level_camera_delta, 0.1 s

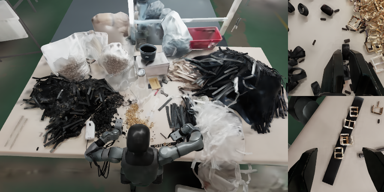R 204 1088 288, -56 76 -32, -48 2 88, 59. L -172 1127 406, 13 78 61, 98 -1 -19, 9. Camera 1159, 1 85 53, 100 -1 0

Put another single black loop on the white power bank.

R500500500500500500501 L500498501500500500493
